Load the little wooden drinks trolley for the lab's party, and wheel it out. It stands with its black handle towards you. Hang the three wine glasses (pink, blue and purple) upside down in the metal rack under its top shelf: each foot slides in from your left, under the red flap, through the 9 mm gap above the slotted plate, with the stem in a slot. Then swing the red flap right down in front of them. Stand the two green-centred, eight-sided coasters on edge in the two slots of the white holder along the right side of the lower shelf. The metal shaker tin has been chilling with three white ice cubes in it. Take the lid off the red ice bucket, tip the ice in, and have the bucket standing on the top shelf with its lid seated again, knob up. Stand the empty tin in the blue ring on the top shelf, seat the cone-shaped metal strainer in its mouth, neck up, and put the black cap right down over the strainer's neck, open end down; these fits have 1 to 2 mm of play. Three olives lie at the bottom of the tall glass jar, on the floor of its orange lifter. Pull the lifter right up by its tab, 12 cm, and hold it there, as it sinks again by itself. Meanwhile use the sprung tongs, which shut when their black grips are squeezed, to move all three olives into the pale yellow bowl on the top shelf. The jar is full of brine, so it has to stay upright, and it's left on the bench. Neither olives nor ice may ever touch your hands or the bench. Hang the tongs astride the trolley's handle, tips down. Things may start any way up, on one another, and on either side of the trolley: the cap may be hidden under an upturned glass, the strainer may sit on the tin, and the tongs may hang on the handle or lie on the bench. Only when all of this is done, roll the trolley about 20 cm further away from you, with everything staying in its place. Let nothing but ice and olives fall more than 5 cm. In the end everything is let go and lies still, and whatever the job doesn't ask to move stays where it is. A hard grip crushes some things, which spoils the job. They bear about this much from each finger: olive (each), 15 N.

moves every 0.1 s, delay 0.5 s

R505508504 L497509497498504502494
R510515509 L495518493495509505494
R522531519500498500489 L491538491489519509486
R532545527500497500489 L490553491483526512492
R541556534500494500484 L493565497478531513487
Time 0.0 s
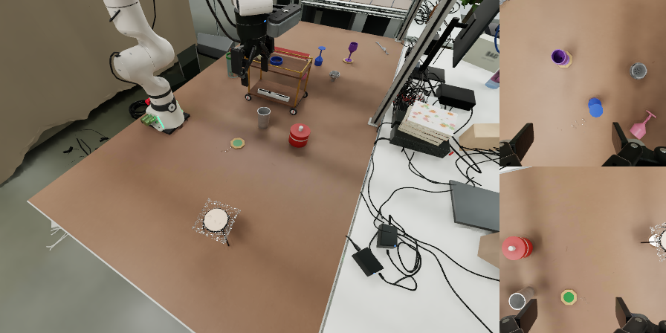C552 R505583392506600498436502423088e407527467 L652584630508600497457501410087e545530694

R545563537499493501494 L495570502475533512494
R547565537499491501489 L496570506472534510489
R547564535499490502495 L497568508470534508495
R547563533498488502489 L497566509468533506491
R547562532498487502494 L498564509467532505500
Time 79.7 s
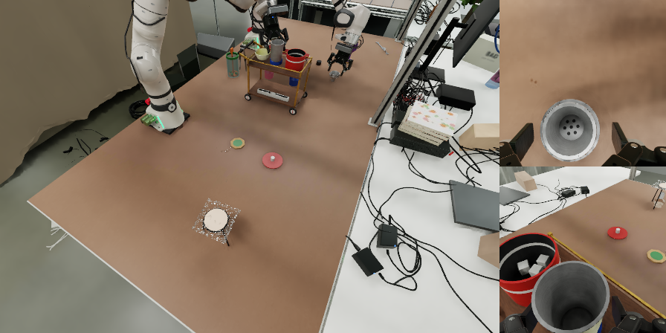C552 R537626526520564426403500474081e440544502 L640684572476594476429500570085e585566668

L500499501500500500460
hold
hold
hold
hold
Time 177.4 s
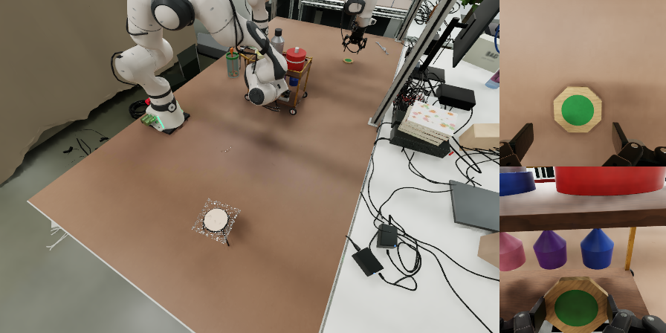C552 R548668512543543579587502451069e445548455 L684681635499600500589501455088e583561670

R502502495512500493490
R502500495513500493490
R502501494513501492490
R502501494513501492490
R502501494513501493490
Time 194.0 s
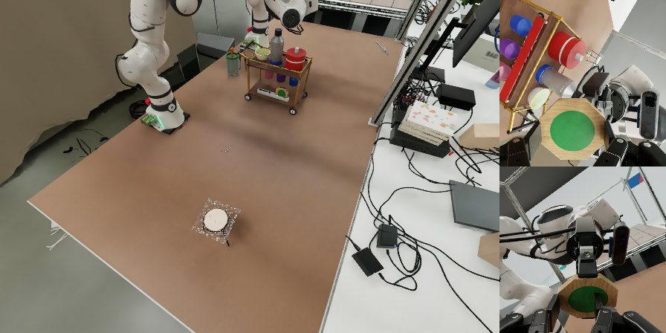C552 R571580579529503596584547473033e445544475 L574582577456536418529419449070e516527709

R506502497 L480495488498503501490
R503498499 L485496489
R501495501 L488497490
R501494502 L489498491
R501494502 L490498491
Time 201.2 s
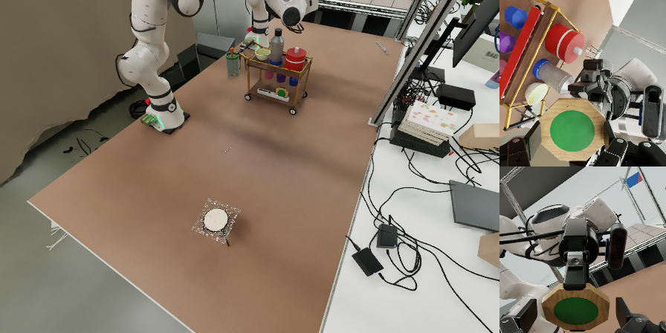C552 R572581580531505595583547471088e446544476 L570581575453534418529418450070e516528709

R499500500500500500460
R499500500500500500460
R499499500500500500460
R499499500500500500460
R499500500500500500460
hold
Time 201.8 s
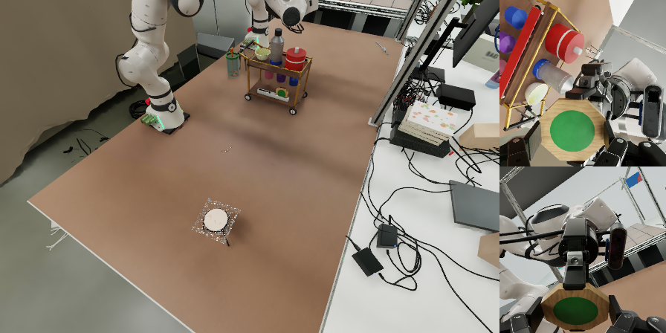C552 R572581580530505595583547471070e446544476 L570581575454534418529418450070e516528709

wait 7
L500499500500500500518
L500499500500500500518
L500499500500500500518
L500500500500500500513
hold
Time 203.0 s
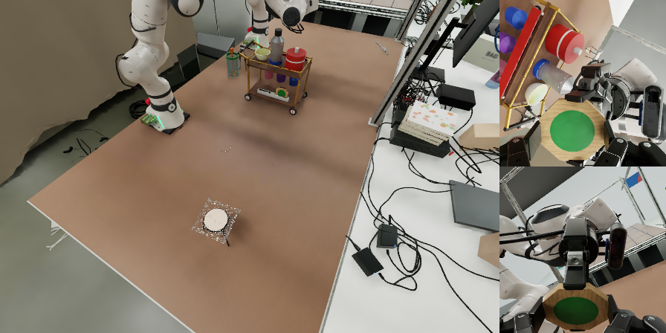C552 R572581580530505595583547471070e446544476 L570581575454534418529418450070e516528709

R500499498
hold
hold
hold
hold
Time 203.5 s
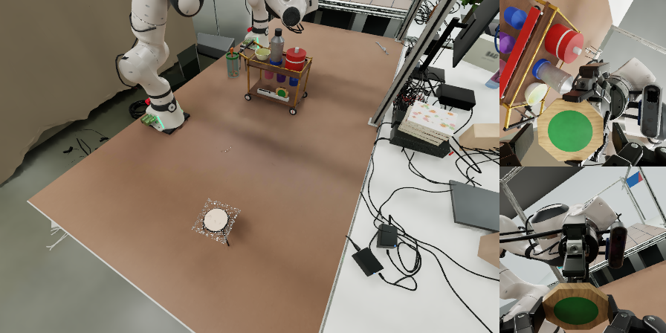C552 R572581580530505595583547471070e446544476 L570581575454534418528418450088e516528709

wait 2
L505497508
L509493516
L515488527
L519484538
L515486539
L511488535502502500500
L503493524503503501500
L498497516503503501500
L496499511503503501500
L496500509503503501500
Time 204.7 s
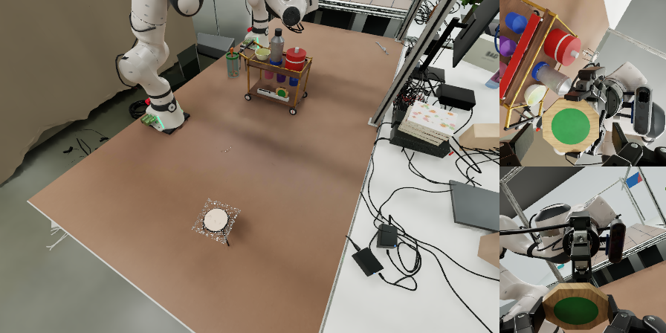C552 R572581580531505595583547471070e446544476 L576578581455533417529417452088e515528710

L496500509503503501500
L496500509503503501500
L498499508
L500498505
L501498502
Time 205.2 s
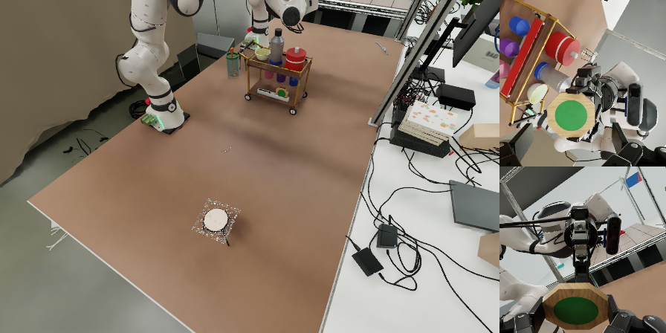C552 R572581580531505595583547471070e446544476 L578576585455533417529417452088e514528712

hold
hold
hold
hold
hold
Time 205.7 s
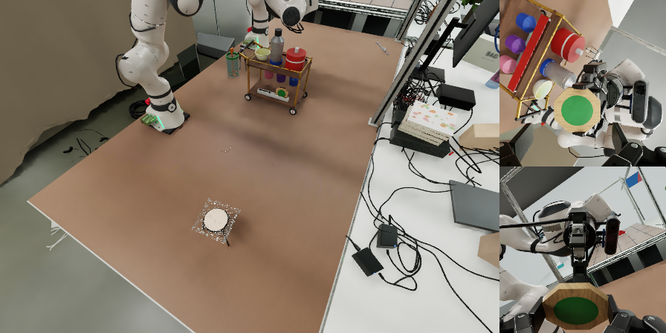C552 R572581580531505595583547471070e446544476 L577576587453534419529419449088e514528712

R502493493 L490502501501500497500
R505485485 L480504503502499495500
R509473467 L458510507505499489492
R512463453 L439516511508498484492
R510463442 L425524514511496477490
R507467437 L417528517512494472500
R500478436 L416533519513493468493
R494488437 L419536521513493466500
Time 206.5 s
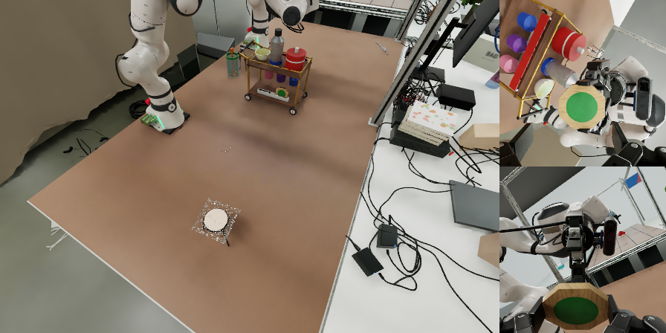C552 R572578577531504595583548471070e444543475 L573576588452537420525419447086e508530715

R485503438497499500490 L425540521513493464493e422584557
R478513438497499501490 L430541520512493463500
R471524438496499501490 L434541518512493462494
R467530439496499500490 L436540515512493461500
R461538440495499498490 L439540512511494461494
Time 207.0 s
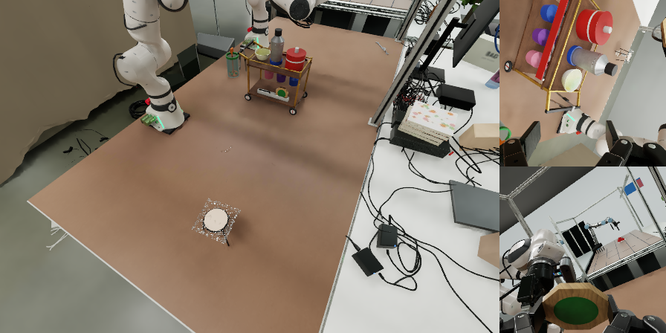C552 R575565555531502595583548471070e439539470 L545583590463559428503424436073e488540725

R457545442494500497490 L440539509511495460500
R453553445491501496490 L440539506511496461493
R451558448488501495490 L437539505513496462500
R448562454485501494490 L437542503513497463495e483540494
R447564458484501494490 L436543501514497463500e483530485
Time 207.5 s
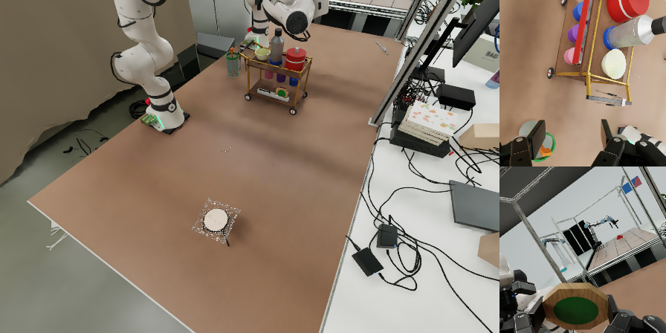C552 R566570528531503595582550472070e429535465 L510601597501583445472447420065e465569741

R447567463482500493490 L438547499513498468500
R447569466481500493490 L439550496511499473500
R448571471480499493490 L451549494507499483500
R450574473479499493490 L461548493503499490500e490508482
R453577478477499492490 L478537495501499495500e495500490
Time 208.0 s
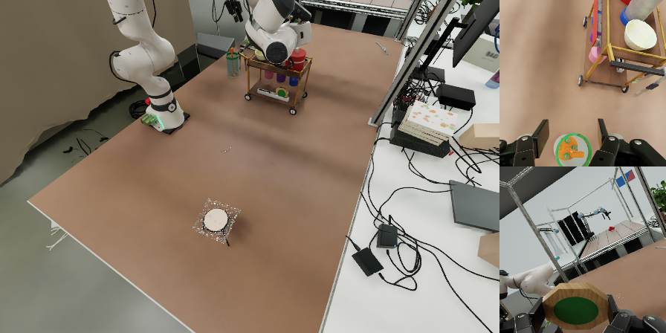C552 R549592506533512593582545465070e421531465 L486619601545580460456481412056e458590745

R456579482475499492490 L488528498
R461578491475499493490 L493515498
R465575497474498493490 L494508497
R473568507475497493490 L494504496500502502500
R480562516475496493490 L494503496500502502500e503483499
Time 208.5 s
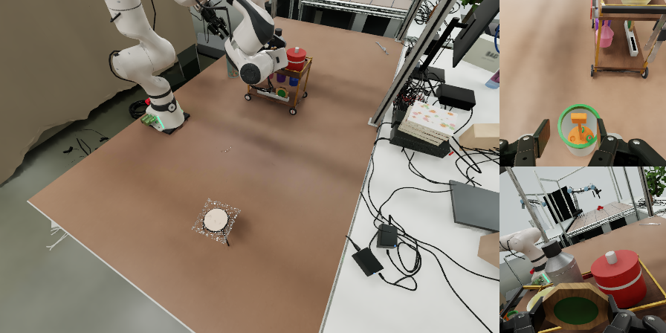C552 R530618494536529589584533456070e414528468 L468638602564570469456500410056e454597740

R493552528477496494490 L494503496500502502500e503482499
R501544536479496494490 L494504496500502503500
R512532545481495494490 L494504497500502503500
R520524550484495495490 L496503498500502503500
R522515543489496496490 L498502499
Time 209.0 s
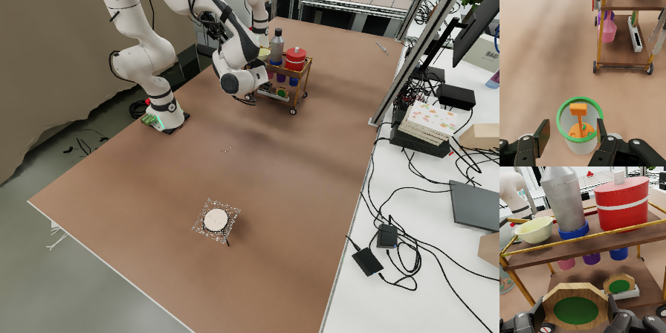C552 R516646493538549578584516449070e413527471 L467641602566569470457501410056e453597739

R524509535493497496490
R524507524496498496490 L502501501
R522508517498498497490 L503500501
R520509516499498497490 L503500501
R519510518499498497490 L502499501
